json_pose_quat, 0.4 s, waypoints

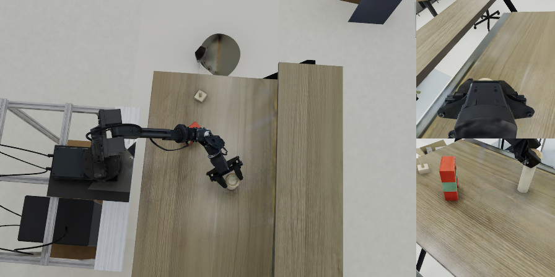R 375 -37 107, 53 -64 -56, -84 -47 -26, 39. Camera 318 -226 1323, -1 24 -97, 100 5 0
{"arm": {"position": [0.375, -0.037, 0.107], "rotation": [0.130, 0.730, -0.498, 0.450], "gripper": 0.039}}

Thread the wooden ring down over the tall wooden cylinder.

{"arm": {"position": [0.374, -0.037, 0.098], "rotation": [0.181, 0.783, -0.414, 0.427], "gripper": 0.029}}
